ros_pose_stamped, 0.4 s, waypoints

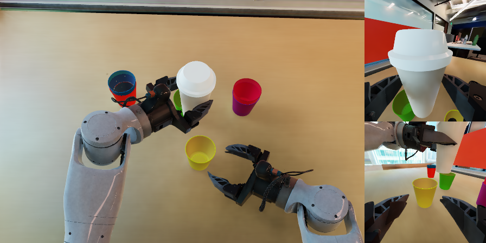R 402 -40 67, 50 83 -23, 86 -52 -1, 78. L 534 24 185, 62 -76 -21, -77 -63 0, 72. Camera 102 48 813, 49 2 -87, 3 -100 0
right_pose: {position: {x: 0.4024, y: -0.0400, z: 0.0673}, orientation: {x: -0.685, y: -0.382, z: -0.538, w: 0.309}}
right_gripper: {position: 0.0779}
left_pose: {position: {x: 0.5339, y: 0.0245, z: 0.1849}, orientation: {x: 0.704, y: -0.333, z: 0.566, w: 0.269}}
left_gripper: {position: 0.0717}

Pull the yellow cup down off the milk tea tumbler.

right_pose: {position: {x: 0.3959, y: -0.0517, z: 0.0922}, orientation: {x: -0.699, y: -0.382, z: -0.529, w: 0.291}}
right_gripper: {position: 0.0788}
left_pose: {position: {x: 0.5675, y: 0.0357, z: 0.1853}, orientation: {x: 0.706, y: -0.332, z: 0.566, w: 0.267}}
left_gripper: {position: 0.0311}
